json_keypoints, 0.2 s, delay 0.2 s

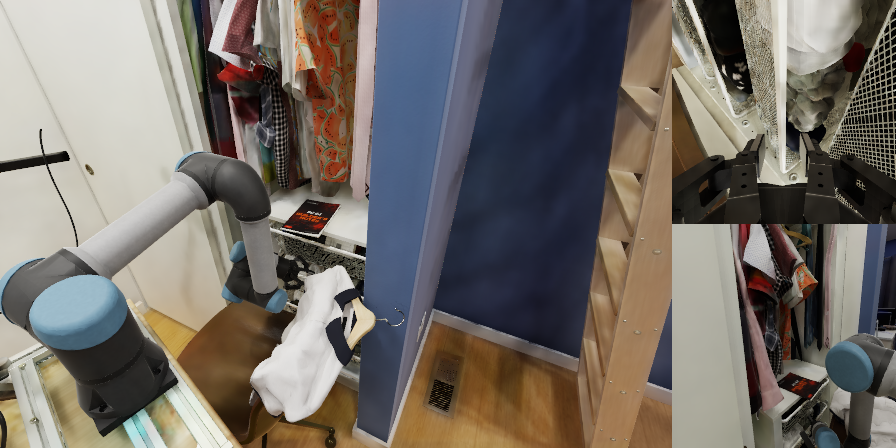R 604 146 -215, 66 -44 -61, 73 21 65, 32. Camera 24 -549 636, 60 57 -56, 68 -73 -1
{"arm": {"points": [524.2, 198.6, -142.4, 584.9, 140.9, -232.2, 622.9, 151.6, -198.3]}}

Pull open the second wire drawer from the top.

{"arm": {"points": [524.0, 200.3, -151.1, 583.9, 142.3, -241.3, 622.2, 153.1, -207.7]}}
